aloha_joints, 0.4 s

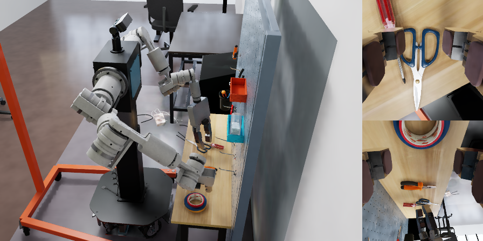R joints -130 -29 -88 94 -26 54 75, 444 -395 122, -2 52 -85, -99 8 8, 101. L joints -120 -101 157 -102 -17 111 -45, 468 45 51, 20 -13 -97, -54 -84 0, 68. Camera 490 -1623 1359, -8 82 -56, 99 10 0
[-2.100, -1.771, 2.736, -1.780, -0.294, 1.945, -0.781, 0.67, -2.271, -0.502, -1.534, 1.648, -0.448, 0.949, 1.313, 1.00]

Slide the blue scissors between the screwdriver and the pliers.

[-2.052, -1.783, 2.746, -1.807, -0.236, 1.958, -0.755, 0.67, -2.278, -0.500, -1.532, 1.647, -0.448, 0.947, 1.307, 1.00]
